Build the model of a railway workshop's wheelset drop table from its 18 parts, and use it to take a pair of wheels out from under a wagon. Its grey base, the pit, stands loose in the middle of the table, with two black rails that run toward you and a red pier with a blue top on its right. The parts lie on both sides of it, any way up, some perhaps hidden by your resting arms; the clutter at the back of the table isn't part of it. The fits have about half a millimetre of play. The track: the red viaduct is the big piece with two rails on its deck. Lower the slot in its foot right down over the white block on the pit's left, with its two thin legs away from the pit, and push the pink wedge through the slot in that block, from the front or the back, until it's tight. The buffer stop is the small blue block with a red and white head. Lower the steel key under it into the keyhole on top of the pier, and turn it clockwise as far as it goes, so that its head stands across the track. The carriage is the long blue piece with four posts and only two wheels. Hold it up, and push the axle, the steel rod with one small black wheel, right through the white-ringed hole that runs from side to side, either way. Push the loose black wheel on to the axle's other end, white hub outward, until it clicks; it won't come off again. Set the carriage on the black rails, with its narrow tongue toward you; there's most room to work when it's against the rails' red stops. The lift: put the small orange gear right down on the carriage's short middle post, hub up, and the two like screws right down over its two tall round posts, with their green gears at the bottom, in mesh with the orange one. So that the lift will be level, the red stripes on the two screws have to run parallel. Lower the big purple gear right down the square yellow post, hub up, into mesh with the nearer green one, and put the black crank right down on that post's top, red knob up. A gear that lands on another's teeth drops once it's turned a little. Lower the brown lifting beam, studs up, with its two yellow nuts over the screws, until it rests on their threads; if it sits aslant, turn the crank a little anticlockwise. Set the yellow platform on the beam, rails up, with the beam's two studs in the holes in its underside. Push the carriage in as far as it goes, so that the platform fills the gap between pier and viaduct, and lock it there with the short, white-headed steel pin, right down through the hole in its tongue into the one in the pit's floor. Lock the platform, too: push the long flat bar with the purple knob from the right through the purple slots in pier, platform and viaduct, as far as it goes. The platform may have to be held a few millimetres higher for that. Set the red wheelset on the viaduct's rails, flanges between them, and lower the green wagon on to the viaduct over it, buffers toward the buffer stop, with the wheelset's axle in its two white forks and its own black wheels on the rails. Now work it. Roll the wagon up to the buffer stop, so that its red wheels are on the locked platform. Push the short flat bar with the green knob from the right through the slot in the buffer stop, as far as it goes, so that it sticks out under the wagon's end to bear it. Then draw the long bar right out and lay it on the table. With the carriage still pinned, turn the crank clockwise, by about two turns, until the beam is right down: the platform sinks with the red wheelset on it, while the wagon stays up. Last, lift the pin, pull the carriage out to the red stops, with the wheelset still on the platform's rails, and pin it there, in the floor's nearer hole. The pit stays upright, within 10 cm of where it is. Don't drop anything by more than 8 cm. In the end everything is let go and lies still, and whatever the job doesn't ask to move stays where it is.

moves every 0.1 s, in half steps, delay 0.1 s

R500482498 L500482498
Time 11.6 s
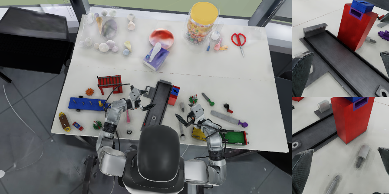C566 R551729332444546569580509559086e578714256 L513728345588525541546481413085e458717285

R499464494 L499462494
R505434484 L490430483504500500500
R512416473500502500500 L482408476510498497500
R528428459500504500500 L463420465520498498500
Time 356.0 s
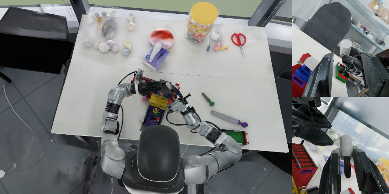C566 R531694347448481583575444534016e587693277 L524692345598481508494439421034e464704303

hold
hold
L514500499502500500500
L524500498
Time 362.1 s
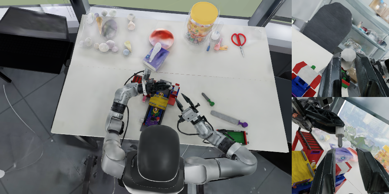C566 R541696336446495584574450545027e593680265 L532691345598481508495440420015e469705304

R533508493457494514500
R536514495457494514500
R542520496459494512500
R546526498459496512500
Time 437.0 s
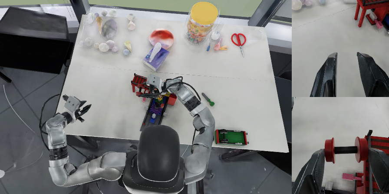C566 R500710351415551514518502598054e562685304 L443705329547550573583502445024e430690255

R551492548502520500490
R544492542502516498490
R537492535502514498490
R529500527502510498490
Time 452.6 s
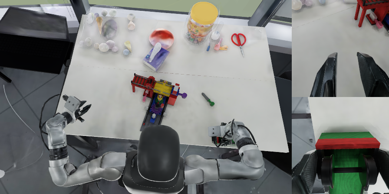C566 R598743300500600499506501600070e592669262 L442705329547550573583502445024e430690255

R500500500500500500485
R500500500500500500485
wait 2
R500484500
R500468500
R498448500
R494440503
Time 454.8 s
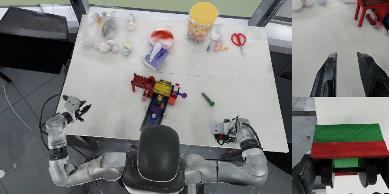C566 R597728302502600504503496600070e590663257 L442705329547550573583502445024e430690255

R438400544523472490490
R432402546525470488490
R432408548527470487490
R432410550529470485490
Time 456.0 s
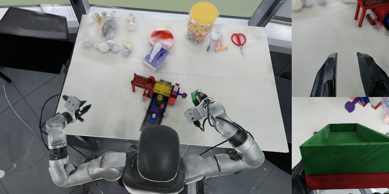C566 R561688328505584554447456573070e590665270 L442705329547550573583502445024e430690255

R450482547527478489490
R457486538523482490490
R459494538523484490490
R450498545527478489490e487498531
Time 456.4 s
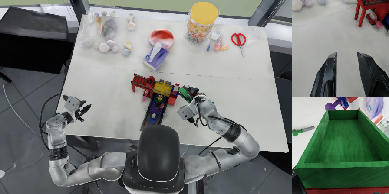C566 R554686334502577564437451560070e588666277 L442705329547550573583502445024e430690255

R457498538523480492490e488494525
R461506538523482490490
R448518543525478490490
R453510536523480492490
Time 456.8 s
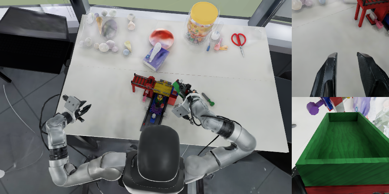C566 R546687340497568573428448545070e586666281 L442705329547550573583502445024e430690255

R457514536525482492490
R445528539525476490490
R453524534521480490490
R459526536523482490490
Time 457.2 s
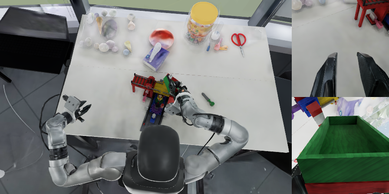C566 R537691346490558580420447528070e583670288 L442705329547550573583502445024e430690255

R453524538525480492490
R451528537525478492490
R465522531523484492490
R470522525520486494490
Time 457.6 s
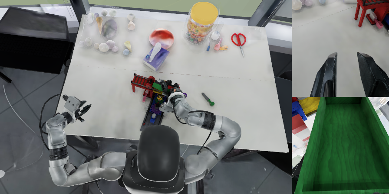C566 R530697351483550585415448513070e580675292 L442705329547550573583502445024e430690255

R471524517514488495490
R477530510508490495490
R476532504503490494490
R478534500501490494490
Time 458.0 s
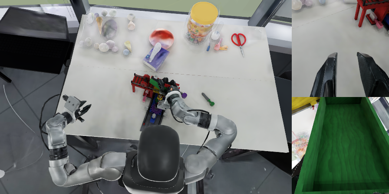C566 R527698356480540589415448504070e578678294 L442705329547550573583502445024e430690255

R480536498499490494490
R482540496497490494490
R480542496495490492490
R482542498495492492490
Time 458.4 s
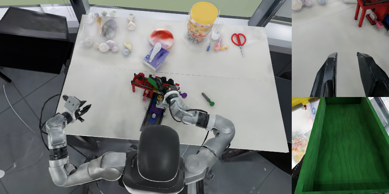C566 R524698357476535591415448498070e577680295 L442705329547550573583502445024e430690255

R488538495493494493490
R495538492491498493490
R499538490489498493490
R499536490489498493490
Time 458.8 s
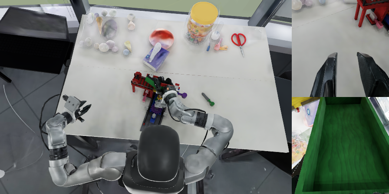C566 R522698358474533591415447494070e576680296 L442705329547550573583502445024e430690255

R499536490489498493490
R499536490489500493490
R499536490489500493490
R499536490489500493490
R499538490489498493490 L523494510497502494529
R499538490489498493490 L546490518493506489529
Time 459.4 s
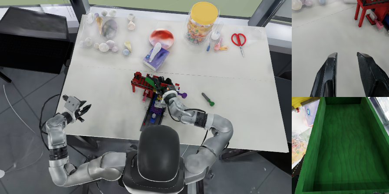C566 R522698358474533591415447494070e576681296 L443705329547550573584502445030e430689256

R499536490489498493490 L571486526490510481517
R501536490489498491490 L579488527488512479500
R501538490489498491490 L581488529486512479500
R501538490489500493490 L556496517489508487500
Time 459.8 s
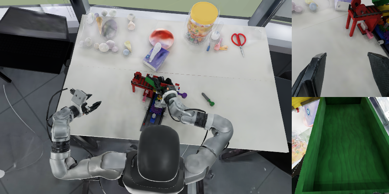C566 R522698358473533591415447494070e576681296 L453701334555548569581492441052e429688262

R499536490489500493490 L554496515489508485500
R499536490489500493490 L562494520488508483500
R499536490489500493490 L577486529488512479500
R499536490489498493490 L552498517487508485500
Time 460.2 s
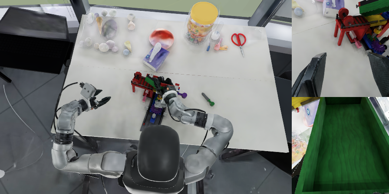C566 R522698358474533591415447494070e576681296 L464698338563545563576483437052e430687269

R501536490489498491490 L550500516487506485500
R499536490489498493490 L560496521487508485500
R499536490489500493490 L577484529488510481500
R501536490489500493490 L550498518487506487500
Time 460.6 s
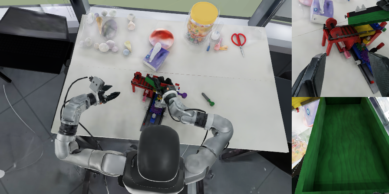C566 R522698358473533591415447494070e576681296 L475696343570542558571474434052e431685277

R501538490489500493490 L548502516485506487500
R499536490489498493490 L558496521487508485500
R499536490489498493490 L577484529488512479500
R501536490489500491490 L550496518489508487500
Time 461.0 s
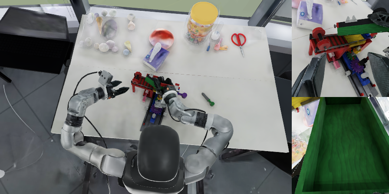C566 R522698358474533591415447494070e576681296 L485694347576539552565463433052e435686286

R499536490489500493490 L550496518489508489500
R501538490489500493490 L558488521489510487500
R501536490489500493490 L577478529490512481500
R499536490489498493490 L550488520491506489500
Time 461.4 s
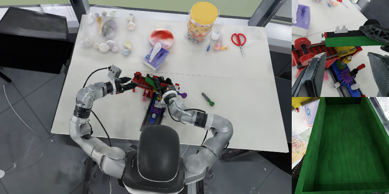C566 R522698358474532591415447494070e576681296 L495692351582535545557454432052e441687295

R499536490489498491490 L550490520491506489500
R499536490489498491490 L554484519493508487500
R501536490489498493490 L562478520495510484500
R501536490489500493490 L548484520495508490500
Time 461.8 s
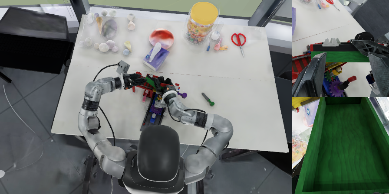C566 R522698358474532591415447494070e576681296 L505690354587530540550444433052e447688301

R499536490489500493490 L534484515499506494500
R501536490489500493490 L529488511500504496500
R501536490489500493490 L529490509
R499536490489498493490 L531488507502504498500
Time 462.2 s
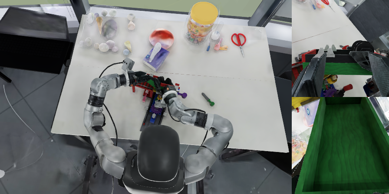C566 R522698358474532591415447494070e576681296 L510690357589528537546440435052e452687305

R499536490489498493490 L525488508
R499538490489498491490 L525488506504504498500
R499536490489500493490 L525486506504504498500
R501536490489500493490 L524486504504504498500
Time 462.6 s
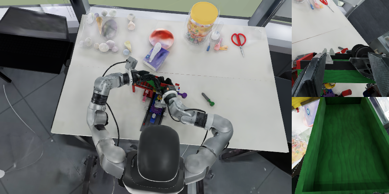C566 R522698358474532591415447494070e576681296 L513691359589527536545439435052e454687307

R501536490489500493490 L522486504504504500500
R499536490489498491490 L518484500506504499500
R499536490489498491490 L514484499506504499500
R499536490489498493490 L512482497506504499500
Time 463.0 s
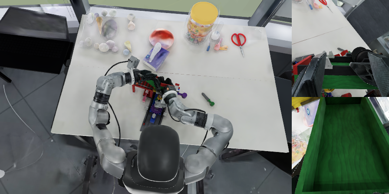C566 R522698358474532591415447494070e576681296 L515691360589527536545438435052e456687308

R501536490489500493490 L512484497506504499500
R501536490489500493490 L512484497504504500500
R501536490489500493490 L512484497504504500500
R499536490489498493490 L510488497
